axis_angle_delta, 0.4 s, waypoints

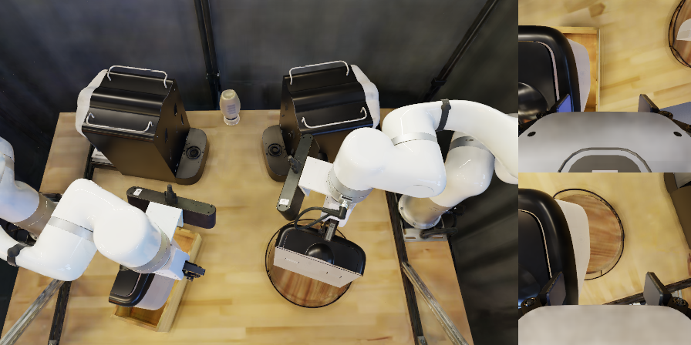R -86 -221 258, -1 1 -100, 93 -37 -1, 88. L -187 129 237, 1 -1 -100, -29 -96 1, 89. Camera -327 -55 1004, 43 -1 -90, -4 -100 0

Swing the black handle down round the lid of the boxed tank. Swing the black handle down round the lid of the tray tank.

right position: -1.7 0.6 2.2; rotation: -0.91 0.38 0.15 0.1; gripper: 8.9
left position: 0.6 1.9 1.9; rotation: 1.00 -0.03 0.02 0.4
